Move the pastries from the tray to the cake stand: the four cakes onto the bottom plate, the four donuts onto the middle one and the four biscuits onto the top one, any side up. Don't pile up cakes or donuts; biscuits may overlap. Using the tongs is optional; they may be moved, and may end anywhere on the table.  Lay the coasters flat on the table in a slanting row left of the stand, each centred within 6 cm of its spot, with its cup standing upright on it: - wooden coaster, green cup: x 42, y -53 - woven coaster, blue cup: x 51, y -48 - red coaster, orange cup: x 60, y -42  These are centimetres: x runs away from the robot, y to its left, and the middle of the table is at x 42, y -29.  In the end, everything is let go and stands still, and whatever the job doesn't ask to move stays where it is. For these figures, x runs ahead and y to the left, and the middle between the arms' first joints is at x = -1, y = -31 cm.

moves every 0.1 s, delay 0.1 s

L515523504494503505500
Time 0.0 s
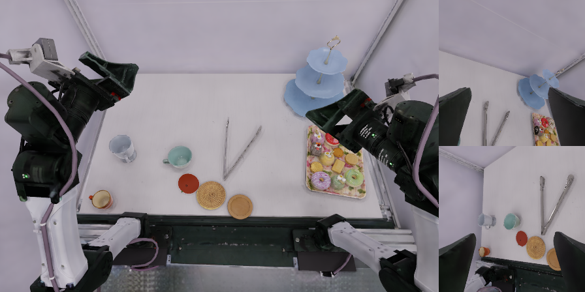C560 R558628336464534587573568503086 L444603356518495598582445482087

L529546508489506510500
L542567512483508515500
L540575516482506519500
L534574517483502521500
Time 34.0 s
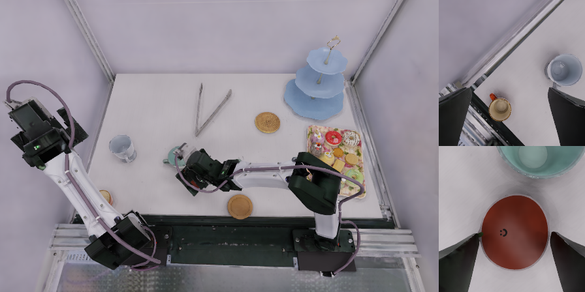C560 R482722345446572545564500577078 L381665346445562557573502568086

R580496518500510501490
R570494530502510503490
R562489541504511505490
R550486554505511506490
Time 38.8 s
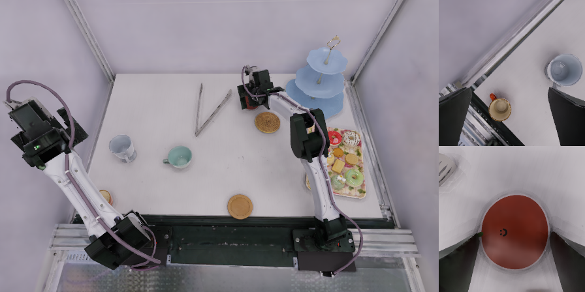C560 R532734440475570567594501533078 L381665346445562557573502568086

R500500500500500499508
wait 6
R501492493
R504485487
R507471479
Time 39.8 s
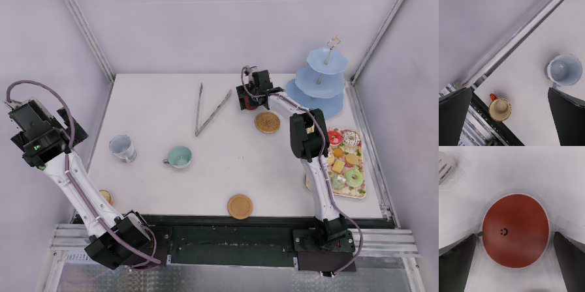C560 R532734439475570567594500534086 L381665346445562557573502568086

R509456473
R505450459499495500500
R500443449501490500500
R495451433501484499500
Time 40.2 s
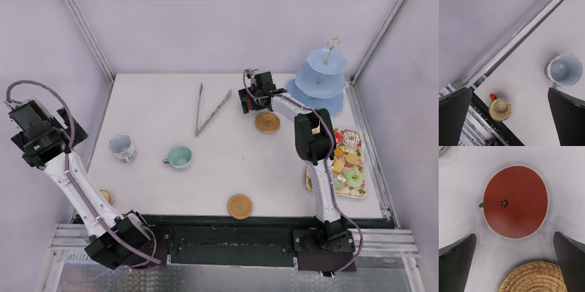C560 R535729427476574562593500536086 L381665346445562557573502568086

R489461426501480499500
R486472422500477499500
R485478423500476499500
R486479425501476500500
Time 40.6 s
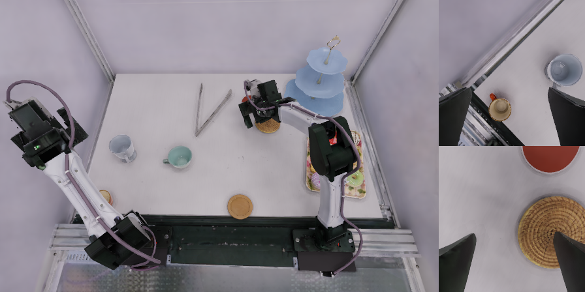C560 R533723402468579553584499554086 L381665346445562557573502568086

R487478425501476500500
R487479423500476500500
R488481422499476499500
R489485418498476498500
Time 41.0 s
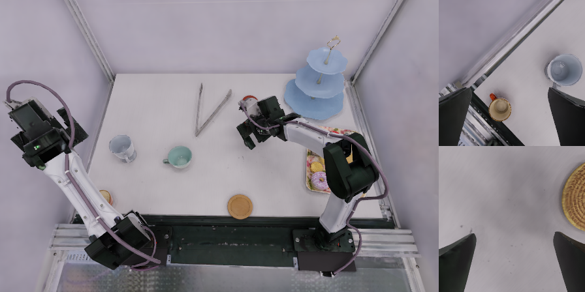C560 R530719379458580543570497572086 L381665346445562557573502568086

R491489416496476498500
R493492415495476497500
R494493414495477497500
R495495413494477497500
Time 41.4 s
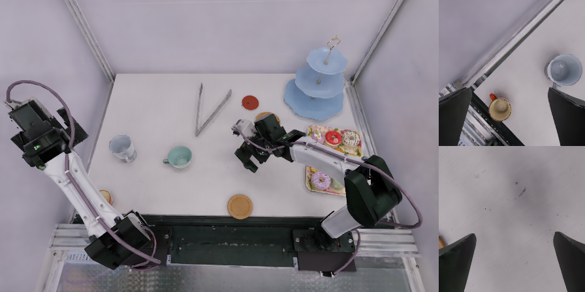C560 R526716355452582530550497587086 L381665346445562557573502568086

R497496412494478496500
R498496413493478496500
R499498413493479495500
R503511436494486495500
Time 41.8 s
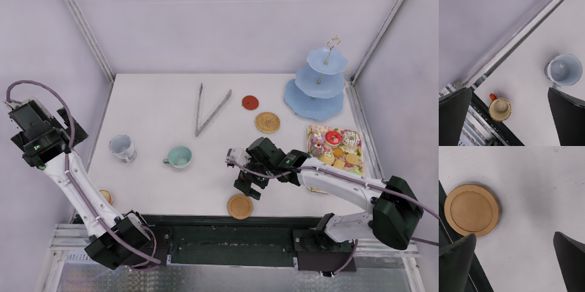C560 R522714329448584514524498597086 L381665346445562557573502568086

R507523458494494496500
R510523483496501496500
R506513495498504499500
R499501502500504502500
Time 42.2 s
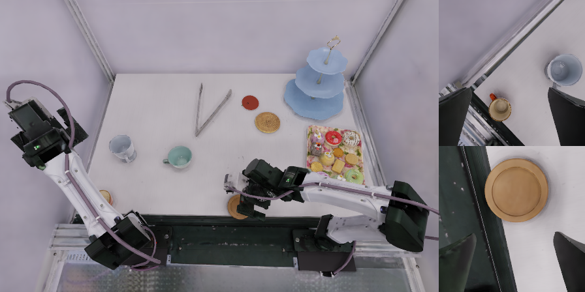C560 R524720318453588506516502599086 L381665346445562557573502568086

R498499502500503502500
R499500501500503502500
hold
hold
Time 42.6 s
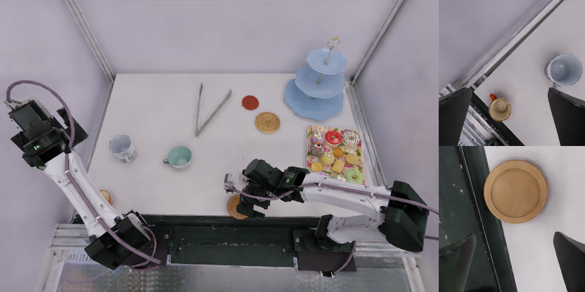C560 R524720318452587507517502599086 L381665346445562557573502568086

hold
hold
hold
R500498501
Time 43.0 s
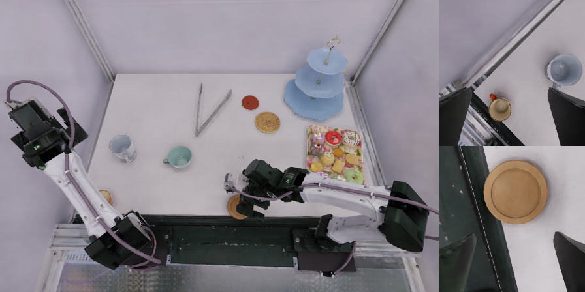C560 R524721318452587507518502598086 L381665346445562557573502568086

R500497501
R500497501
R500498501
hold
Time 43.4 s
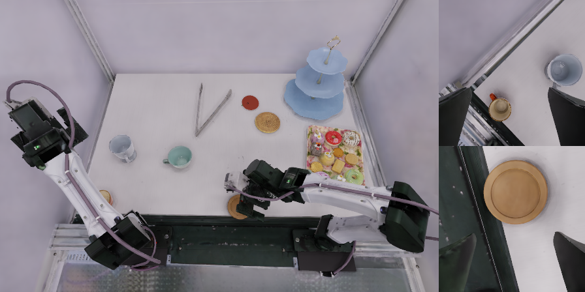C560 R524720318451587507519503598086 L381665346445562557573502568086

hold
R501500503500492500500
R502502505500484500500
R502516504500482500500
R501530502499483500500
R499538497498487500500
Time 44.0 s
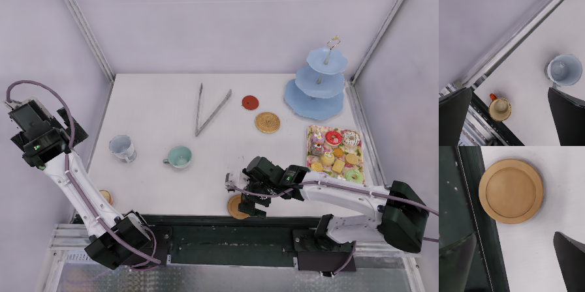C560 R525723321451587504510501599086 L381665346445562557573502568086

R497538496498490501500
R493527499500493503500
R491520502501495505500
R491513502501496505500
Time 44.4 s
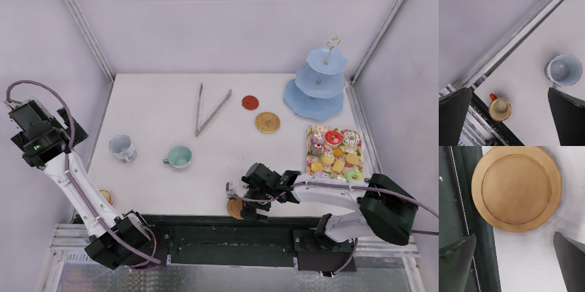C560 R526735319453588500504502600086 L381665346445562557573502568086

R493509502500497504500
R497510498498497501500
R501509496497497500500
R498506494496497498500
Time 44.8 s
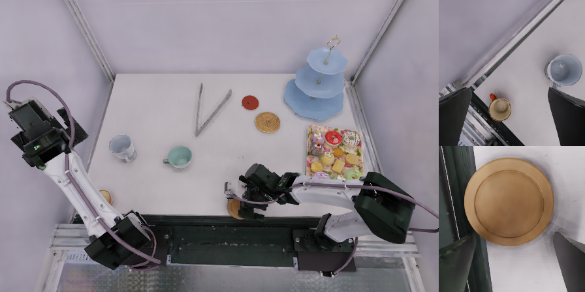C560 R523735321448586503504499600086 L381665346445562557573502568086

R494505493496497498500
R491504493495497497500
R489503494495498497500
R488502493495498497500
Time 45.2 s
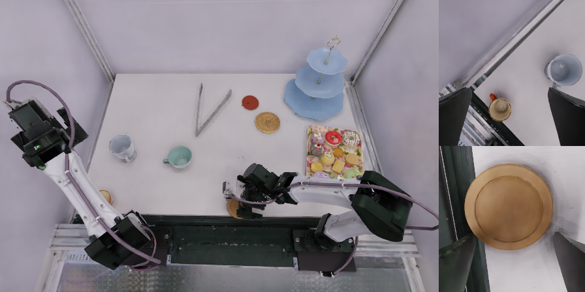C560 R522735322448585503503499600086 L381665346445562557573502568086

R489501494495498497500
R492503493496499497500
R495505494496499498500
R492505495496499498500
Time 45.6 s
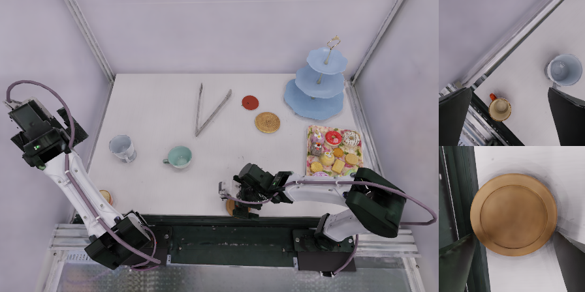C560 R518735321449586502502500600086 L381665346445562557573502568086

R492507495496499498500
R494508495496499498500
R498507494496499497500
R501507494496499497478
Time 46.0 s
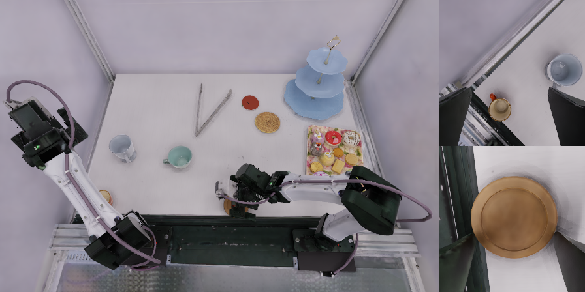C560 R516735322448585502502499600086 L381665346445562557573502568086

R503507493496499496478
R503507493496499496479
R503507493496499496480
R503507493496499496480
R503506493496499496490
R503506493496499496490
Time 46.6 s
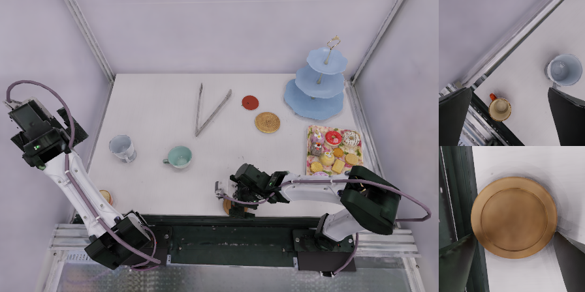C560 R515735322448585502503499600085 L381665346445562557573502568086

R504505493496499496490
R505505493496499497490
R505505493496499497490
R505505493496499497490
R505504493496499497490
R505504493496499497490
R500500500500500500490
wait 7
R501480500499500499490
R502461501497500498490
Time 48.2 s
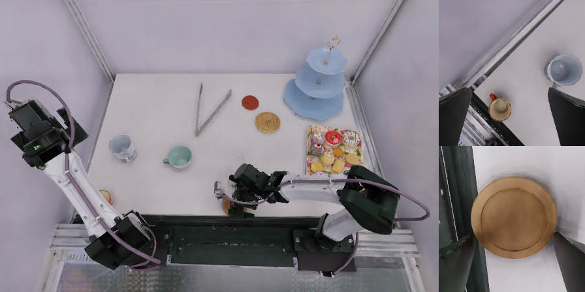C560 R515735322448585502503499600085 L381665346445562557573502568086

R514453518497509498490
R524449537498519500490
R542468554499529501490
R553486561498535499490
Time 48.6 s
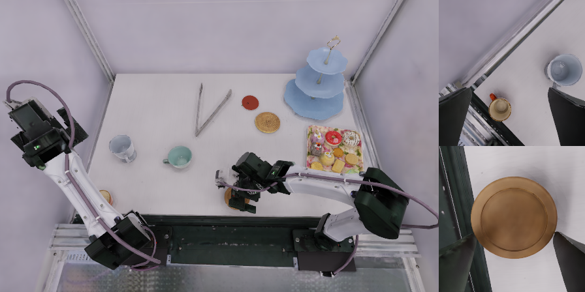C560 R520723330450586508517502598085 L381665346446562557573502568086

R554497564499537500490
R553499566501538500490
R552500569502539500490
R550500573503539500490
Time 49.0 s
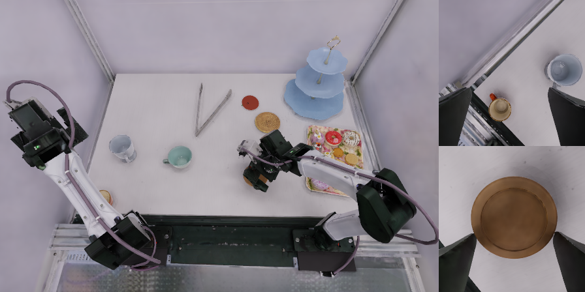C560 R538725347458588522555505583085 L381665346446562557573502568086

R548497579506540501490
R547493583508540501490
R549491585509541501490
R551492585509541500490
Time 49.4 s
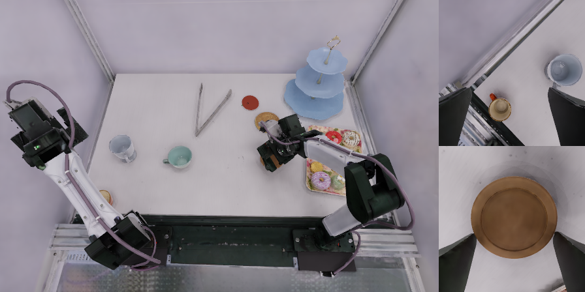C560 R553728367472589535584505555085 L381665346446562557573502568086

R548495578509538500490
R544498570508535499490
R530501549508524499490
R519503534507516499490
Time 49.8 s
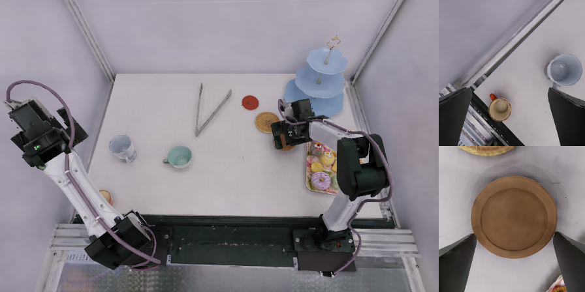C560 R566731385487589543597504522085 L381665346446562557573502568086

R509504522507508499490
R507506518507505499490
R507503515507503499490
R507501512506503499490
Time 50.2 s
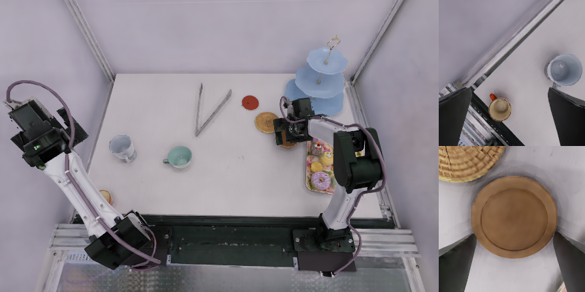C560 R566734388488588547598504518085 L381665346446562557573502568086

R507500508504502499490
R507499506503502498490
R507499506503502498490
R507499505503502498490
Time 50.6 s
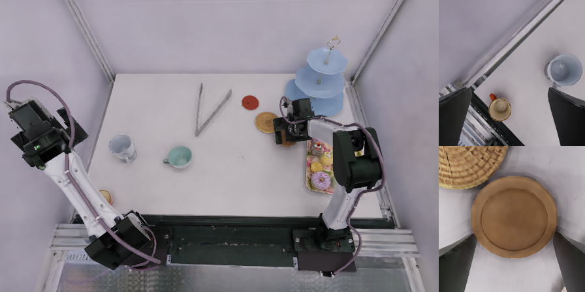C560 R566734389488587548598504517085 L381665346446562557573502568086

R508499505503502498490
R508499505503502498490
R508499505502502498490
R508499505502502498490
R508499505502502498490
R508499505502502498490
R508499505502502498490
R508499505502502498490
R506499505502502498490
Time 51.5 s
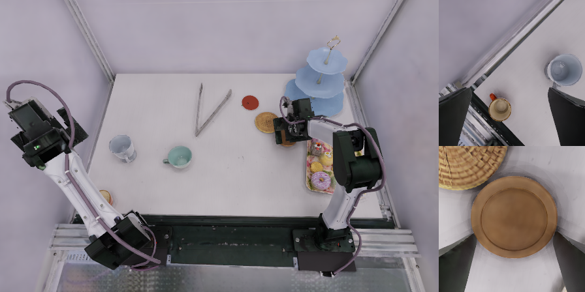C560 R567734389489587548598503517085 L381665346446562557573502568086

R504499504
R503499503
R502498502
R502498502
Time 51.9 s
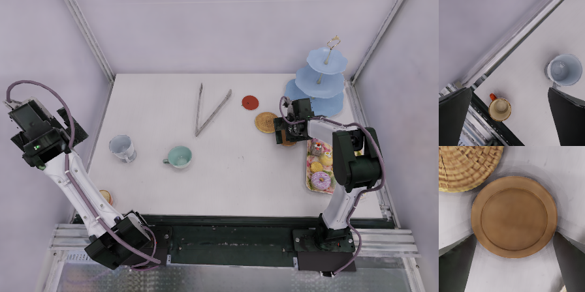C560 R567734390490587549599502516085 L381665346446562557573502568086

R501498502
R501498502
R501498502
R501498502
R501498502
R501498502
R501498502501500500514
R501498502
R500499502
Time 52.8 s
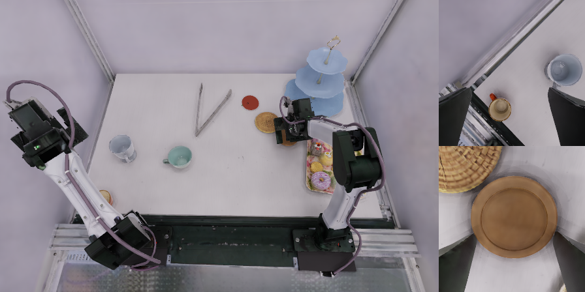C560 R568734390491587549599502516086 L381665346446562557573502568086

hold
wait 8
R501493493
R502485486
R504469477
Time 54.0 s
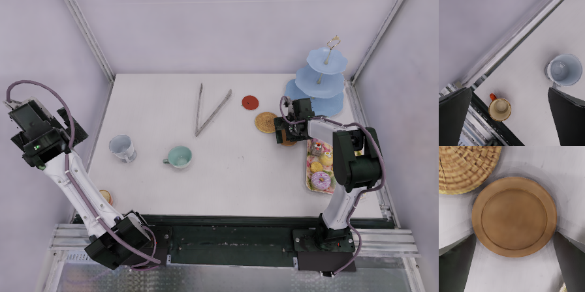C560 R568734390491587549599502516086 L381665346446562557573502568086

R505453471
R513435467503510499481
R520430462504520497481
R529433456503532495486
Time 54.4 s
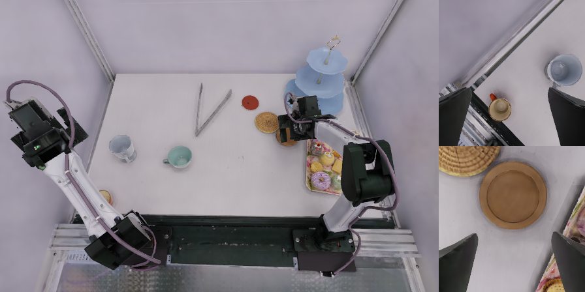C560 R570718383494583555599501511068 L381665346446562557573502568086

R536438453503541494500
R540451452503546493500
R540461452505548493500
R541474450505550492500
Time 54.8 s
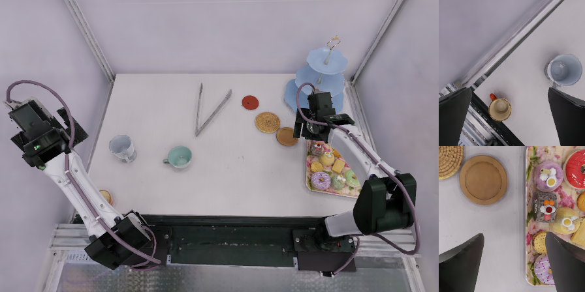C560 R579701372519580557596497473067 L381665346446562557573502568086

R543481450506551492500
R544488450507551491500
R545493450508551490500
R544502448508551490500
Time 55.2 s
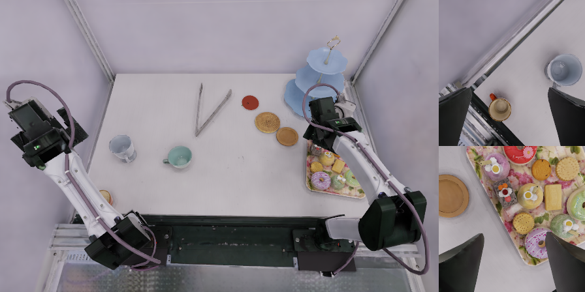C560 R589697362548574547573496432067 L381665346446562557573502568086

R544510446507551489500
R544521444507551489500
R546527444507551488500
R538533455505540489500
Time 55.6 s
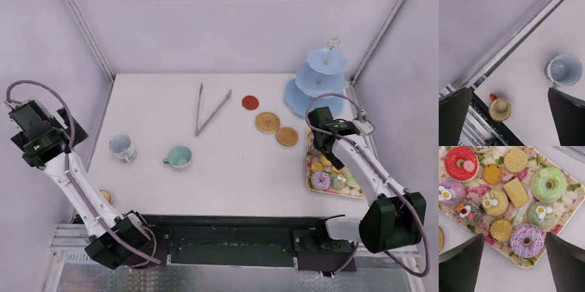C560 R598703350568569525535499406067 L381665346446562557573502568086

R528534467503529490500
R516520480502516492500
R510508489502508493500
R508498494502504494500
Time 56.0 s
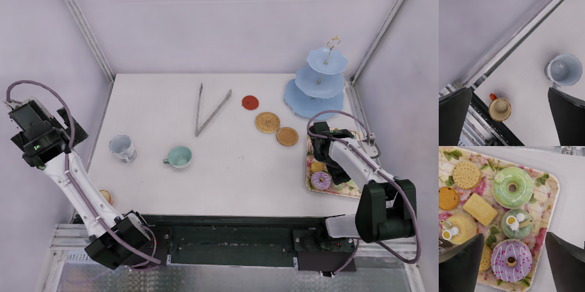C560 R603713344575566509511501401067 L381665346446562557573502568086

R508496493500502494500
R507496491498501495500
R507496490497501495500
R507496489496501495500
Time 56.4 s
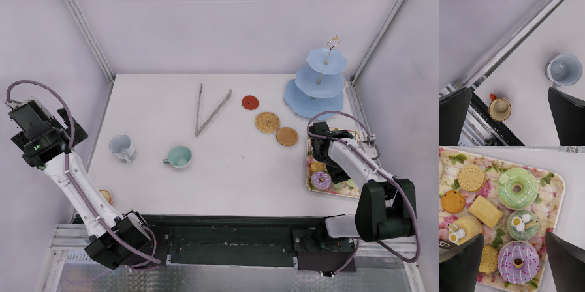C560 R603713345575565510510504401067 L381665346446562557573502568086

R507496489496501495500
R507496489496500495500
R507496489496500495500
R507496489496500495500
R507496489496500495500
R507496489496500495500
R507496489496500495500
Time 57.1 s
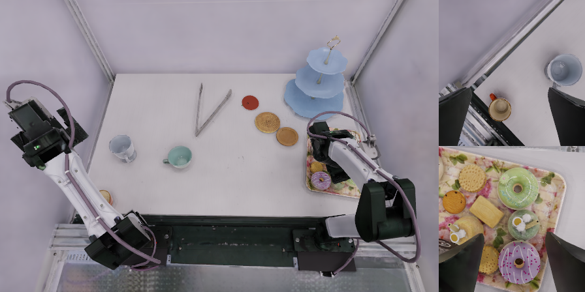C560 R603713345575565510510504401067 L381665346446562557573502568086

R506496489496500495500
R505496491496500496500
R503497493497500497500
R502498495
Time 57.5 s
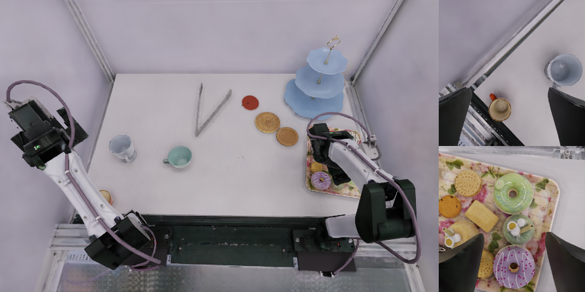C560 R605712343578562509510502401067 L381665346446562557573502568086

R501499496
R501499497
R501499497
R501499497
R500499497
R500500497
R500499497
R502513497
R503527497
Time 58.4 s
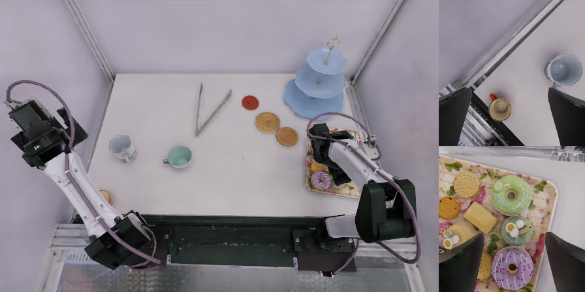C560 R605712343578562509510501401067 L381665346446562557573502568086

R504540498
R504544503
R502536508
R501527511504500501500
